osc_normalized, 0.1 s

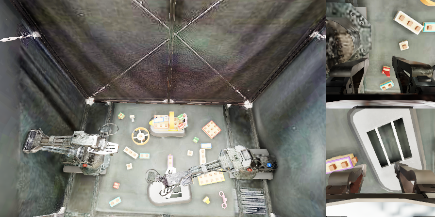R -141 -12 112, 0 -1 -100, -97 23 0, 52. L -2 335 199, -1 0 -100, 0 -100 0, 41. Camera -219 19 1228, 44 2 -90, 3 -100 0

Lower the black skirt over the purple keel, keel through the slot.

[-0.032, -0.003, -0.012, -0.005, -0.006, 0.112, -1.00, 0.000, 0.000, 0.000, 0.000, 0.000, 0.000, -0.57]
